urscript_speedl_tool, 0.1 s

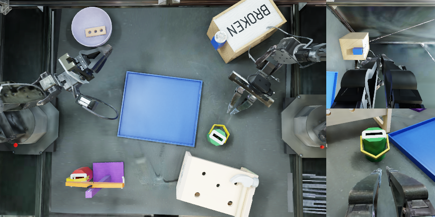R 192 800 44, -57 32 -76, -80 -1 60, 6. L -164 633 197, 86 0 52, 0 -100 1, 0. Camera 853, -3 100 7, 100 3 0

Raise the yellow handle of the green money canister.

speedl(in_tool([-0.038, -0.005, 0.020, 0.04, 0.01, -0.03]), a=5) # right
rq_move(234) # right
speedl(in_tool([0.000, 0.000, 0.000, 0.00, 0.00, 0.00]), a=5) # left
rq_move(255) # left
